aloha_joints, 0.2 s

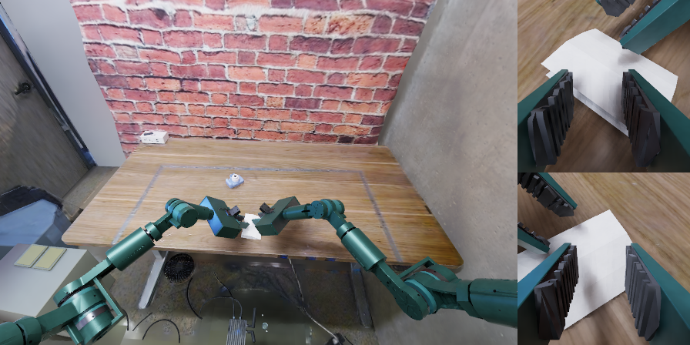R joints -62 93 80 -62 27 51 -36, 591 1 54, 42 57 -70, 80 -60 -1, 30. L joints 47 93 -60 -56 -35 53 22, 582 60 47, 35 -61 -71, -86 -51 1, 30. Torso joints 28. Base. Camera 60 -1 755, 75 0 -66, 0 -100 0
[0.816, 1.620, -1.039, -0.975, -0.609, 0.919, 0.382, 0.38, -1.083, 1.631, 1.394, -1.088, 0.480, 0.889, -0.626, 0.38, 0.028, 0.000, 0.000, 0.000]

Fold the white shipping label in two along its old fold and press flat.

[0.822, 1.592, -1.046, -1.105, -0.588, 1.011, 0.328, 0.89, -1.122, 1.603, 1.383, -1.291, 0.446, 1.028, -0.537, 0.89, 0.028, 0.000, 0.000, 0.000]
